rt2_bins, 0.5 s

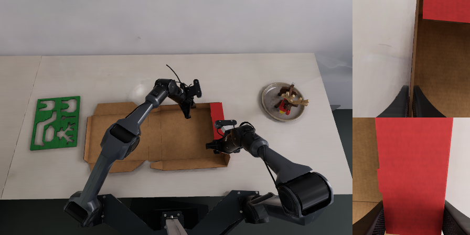R 221 -205 56, 3 10 -99, 4 -99 -10, 53. L 429 -98 37, 3 -52 -85, -99 -10 3, 4. Camera 7 -11 956, 37 -1 -93, -2 -100 0

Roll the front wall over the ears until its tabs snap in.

0 129 129 128 128 127 130 80 128 128 128 128 128 128 255
